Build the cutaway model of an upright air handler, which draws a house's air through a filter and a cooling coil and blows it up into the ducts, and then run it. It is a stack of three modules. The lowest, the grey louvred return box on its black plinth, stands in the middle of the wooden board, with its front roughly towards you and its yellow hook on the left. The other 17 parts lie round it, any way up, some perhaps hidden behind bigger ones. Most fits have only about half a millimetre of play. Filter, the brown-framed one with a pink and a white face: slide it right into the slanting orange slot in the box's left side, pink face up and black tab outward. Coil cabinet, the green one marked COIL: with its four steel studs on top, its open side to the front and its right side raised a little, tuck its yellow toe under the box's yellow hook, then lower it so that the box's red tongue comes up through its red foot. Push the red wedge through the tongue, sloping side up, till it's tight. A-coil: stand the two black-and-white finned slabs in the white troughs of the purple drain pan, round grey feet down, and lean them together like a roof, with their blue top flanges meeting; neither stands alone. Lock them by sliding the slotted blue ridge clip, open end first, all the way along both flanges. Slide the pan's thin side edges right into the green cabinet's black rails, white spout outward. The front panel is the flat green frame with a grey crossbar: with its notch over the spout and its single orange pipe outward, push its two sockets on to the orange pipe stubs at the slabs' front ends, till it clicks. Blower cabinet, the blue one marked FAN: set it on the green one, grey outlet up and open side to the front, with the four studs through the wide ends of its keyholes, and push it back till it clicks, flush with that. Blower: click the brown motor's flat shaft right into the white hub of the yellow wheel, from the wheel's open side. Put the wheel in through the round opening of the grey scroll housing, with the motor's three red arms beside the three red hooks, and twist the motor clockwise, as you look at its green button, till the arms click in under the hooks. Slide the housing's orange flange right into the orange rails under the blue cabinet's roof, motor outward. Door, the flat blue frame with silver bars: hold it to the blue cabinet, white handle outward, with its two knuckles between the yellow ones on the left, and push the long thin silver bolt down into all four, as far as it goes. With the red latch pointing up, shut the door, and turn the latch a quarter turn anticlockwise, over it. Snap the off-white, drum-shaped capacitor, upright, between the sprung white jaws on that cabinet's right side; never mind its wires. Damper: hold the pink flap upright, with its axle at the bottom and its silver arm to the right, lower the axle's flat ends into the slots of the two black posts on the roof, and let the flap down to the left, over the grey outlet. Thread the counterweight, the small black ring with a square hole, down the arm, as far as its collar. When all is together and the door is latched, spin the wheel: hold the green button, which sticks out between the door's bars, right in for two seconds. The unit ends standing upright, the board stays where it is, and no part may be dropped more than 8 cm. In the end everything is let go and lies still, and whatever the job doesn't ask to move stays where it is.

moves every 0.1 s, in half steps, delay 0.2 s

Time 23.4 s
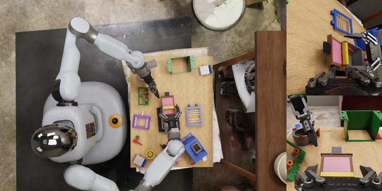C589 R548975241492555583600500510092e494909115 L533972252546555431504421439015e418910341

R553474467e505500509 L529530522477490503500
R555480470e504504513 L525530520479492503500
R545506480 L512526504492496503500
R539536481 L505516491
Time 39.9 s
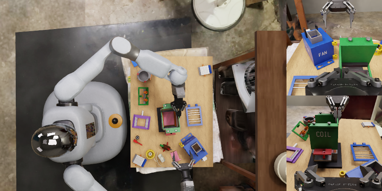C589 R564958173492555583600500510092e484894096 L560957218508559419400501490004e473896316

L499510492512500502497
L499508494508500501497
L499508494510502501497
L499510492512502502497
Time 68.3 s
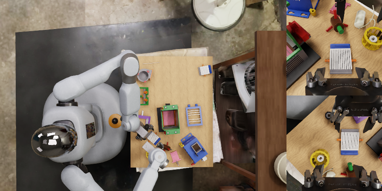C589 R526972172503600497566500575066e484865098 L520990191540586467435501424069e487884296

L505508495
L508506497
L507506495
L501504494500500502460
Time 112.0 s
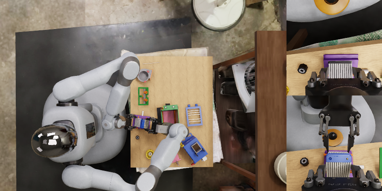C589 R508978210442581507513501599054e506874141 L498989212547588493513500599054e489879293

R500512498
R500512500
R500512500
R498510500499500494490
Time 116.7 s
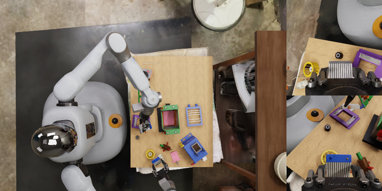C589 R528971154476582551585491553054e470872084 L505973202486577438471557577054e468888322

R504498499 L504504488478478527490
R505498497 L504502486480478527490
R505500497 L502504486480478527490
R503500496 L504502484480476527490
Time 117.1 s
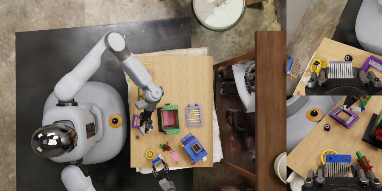C589 R528970154477583551585492552054e469872084 L507972200484564425450560562054e466895323

R503500496 L502504486482474528490
L504504486484474526490e474544510
L502504486482474526490e472546510
L500502486482474524490
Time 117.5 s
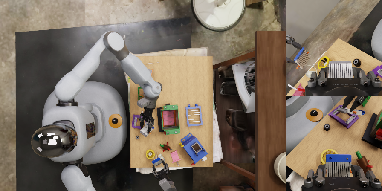C589 R528970154477583551585491552054e469872084 L510972197488551415430557543054e463901325

Re501488504 L500504488487478522490
Re503486505 L496500487489484519490
L498500488491482517490
R502498502 L498500488491480517490
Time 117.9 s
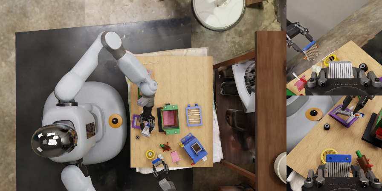C589 R528971154477583551585491552054e469871084 L512973195497541409416548524054e458907327

R501498504 L494498487489482517490
R501498504 L491498491492492511490
L489500494
L491498495
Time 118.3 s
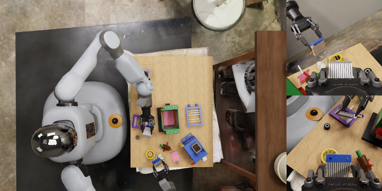C589 R528970154477583551585491552054e470870084 L514973194505536407409541511054e456909328

L493498493
L493498493
L491498495e494510501
L491498493e494510501
L491498495
L491498495
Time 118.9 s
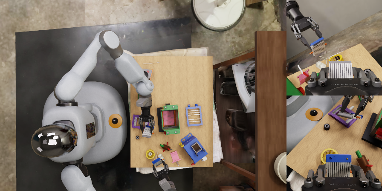C589 R529970154477583551585491552054e470870084 L514973194505536407409541510054e455910328

L491500495
L491500495
L491500495
L491498495
L497500492494488511490
L504500486491474521490
L500502486491470523490
L498500484491470523490
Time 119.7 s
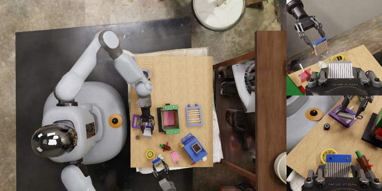C589 R529970154477583551585491552054e470870084 L515973193510534407407536503054e454911328

L498498484491470523490
L498498484493470521490
L498500484495470521490e476530500
L498500484495470521490e478534497
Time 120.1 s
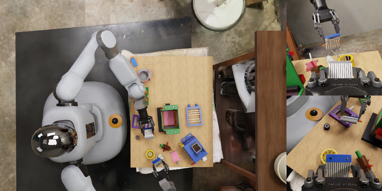C589 R529970154477583551585491552054e470870084 L518973191527532409405521479054e450914329

L498498484495468521490
L499498482497468522490
L495498477497470522490
L495498477497470522490
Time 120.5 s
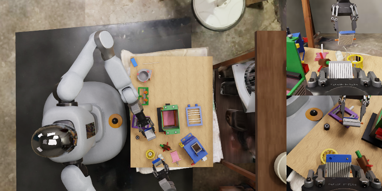C589 R529970154477583551585491552054e470870084 L520975190544537418411507455054e447920328

L495502477499470520490
L495502477501470520490
L497502477503470521490e511558455
Re503490505 L499500478503472521490e514562445
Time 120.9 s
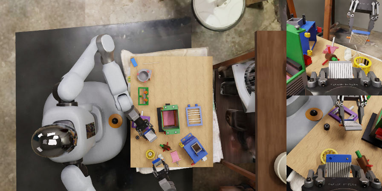C589 R529970154477583551585491552054e470870084 L523976188557545431425496434054e449927323

Re503490505 L497500477503470521490
L501502480507470521490
L498504475507472521490
L503504480509472520490
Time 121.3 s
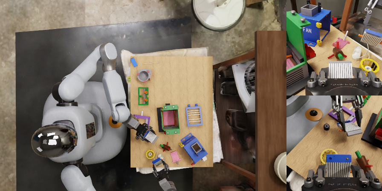C589 R529970154477583551585491552054e470869085 L524978186564557449444490418054e453937312

L503508482511472522490e551522412
L505508481511472522490e559506412
L509508483513474520490
L507512483515474520490
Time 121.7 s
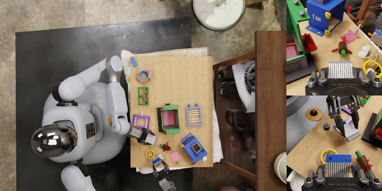C589 R529970154477583551585491552054e470869085 L525979184563571468465490407054e462943295

L508518485517474521490e637358435
L510524487519476521490e655298438
L527520510519486505490
L517524507510496499490
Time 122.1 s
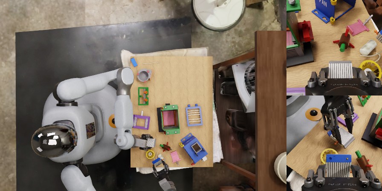C589 R529970154477583551585491552054e470869085 L525984180553584487485494401054e478933280

L494536501e514474490
L493528495e516466490
L498518502502500500490
L496518501
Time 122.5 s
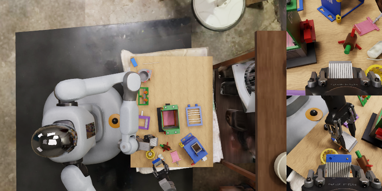C589 R529970154477583551585491552054e470869085 L528988181553585495490500401054e489917274

L492514497e510476489
L490516497e512470488
L496512499
L494516501
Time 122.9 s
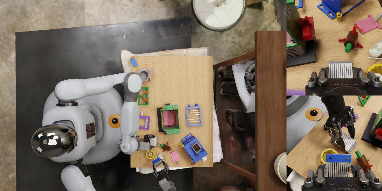C589 R529970154477583551585491552054e470869085 L528990181553585495490500400054e490914274

L492514499
L492510497e507484491
L492508497e507484491
L494502499
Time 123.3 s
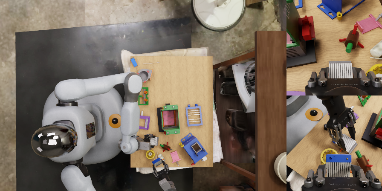C589 R529970154477583551585491552054e470869085 L528992181553585495490501400054e491912273

L492504501
L492504499
L492506499
L492506499
L492504499
L492504499
L494504499
L494504499
L494504499
L496502499
L496502499
L496502499
L496502499
L496502499
L496502499
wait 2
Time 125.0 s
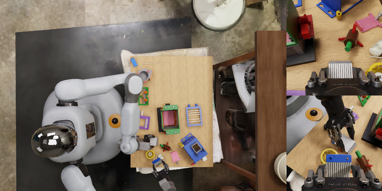C589 R529970154477583551585491552054e470869085 L528992181553585495490501401054e492910272

R501476518506500501490 L498502502500500500514
R503452537514498500490 L498502502500500500513
R506456531510498499490 L500502500502500500511
R504454531510498499490 L498482500e508472497
R502444541514498502490 L492468503498500498500e510462501
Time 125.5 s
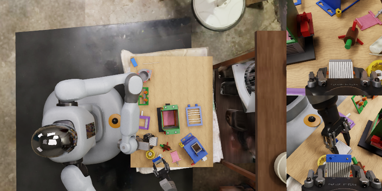C589 R529965158477580555585489552054e470868085 L527993181552585495490501401063e492909272

R504442543514496500490 L493460503
R505434547514496500490 L497448510498514488505
R504422555518496501490 L502432514495524479505
R507414560518496499490 L501430518493528477500
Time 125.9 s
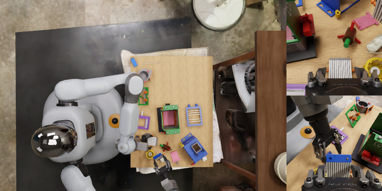C589 R529955165475574562584485552054e470867085 L524988181553584494487501401066e493904273

R507416560518496499490 L500434516495530477500e490446565
R505416559520496501490e507504505 L501436518495528477500e484448566
R504418557520498501490e509506505 L503436519495528477500
R503452533512500502490 L503438521495528477500
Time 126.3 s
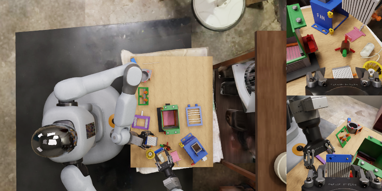C589 R530938177473565571583479551054e471865087 L524975184563574479468500405070e491895285

R501486510 L503436519495528477500
L501438520495528477500
L503436521495528477500e449476584
L503438521495526479500e441482584
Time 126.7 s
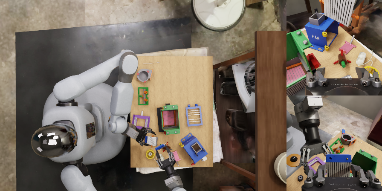C589 R530930183472559575583476550054e472866087 L524962187568562462449503414070e485887300

L505438521493526479500
Re501486504 L505438521493528477500
Re501484506 L504440525495526477500
L507438523495524477500
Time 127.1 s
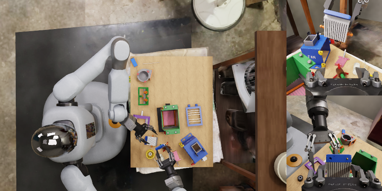C589 R530929183472559576583476550054e472866087 L524950189567550444432509427070e474882316

L507438521495524477500e429492558
L510460518498514486500e452502537
L514464514498510488500
L512458504496516483500
